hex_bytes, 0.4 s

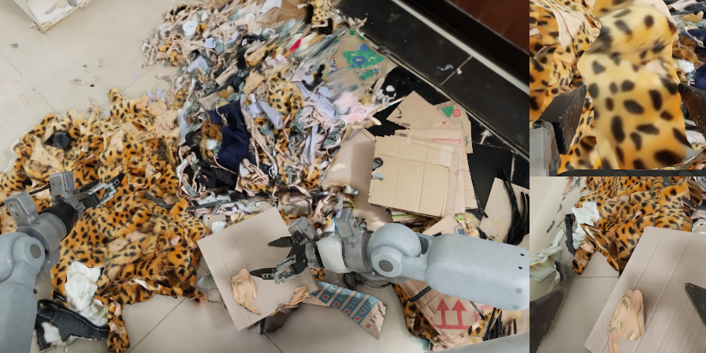R -11 977 206, -85 52 5, 39 56 74, 100. L -355 956 385, 30 59 75, 89 -46 1, 76. Camera 1181, 0 93 38, 100 0 0

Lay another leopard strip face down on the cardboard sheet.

92B84B7E28E28E5A190007339DF7B26C58605EA65C
